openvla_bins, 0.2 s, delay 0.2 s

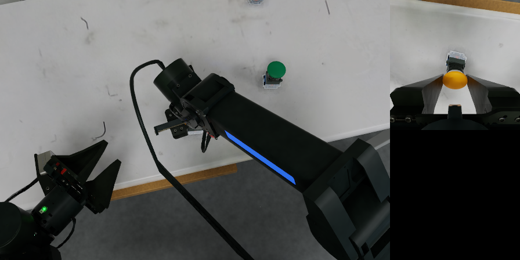R 1 -23 791, -6 5 100, -94 32 -7, 41. L -146 46 630, 63 -71 32, 13 50 86, 70. Camera 817, 0 -30 -95

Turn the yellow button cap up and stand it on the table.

128 128 128 127 128 128 178 128 128 128 128 128 128 219
